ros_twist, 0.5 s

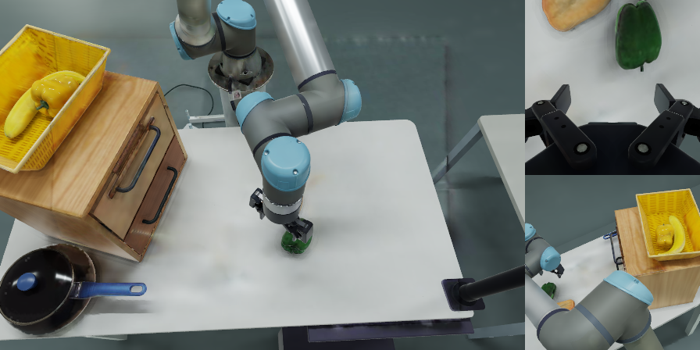R 537 406 136, 1 0 -100, 16 99 0, 88. Camera 787 497 887, -42 -22 -88, -45 89 -1

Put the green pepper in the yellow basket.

twist: {linear: {x: -0.044, y: 0.058, z: -0.067}, angular: {x: 0.00, y: 0.00, z: -0.01}}
gripper: {position: 0.088}
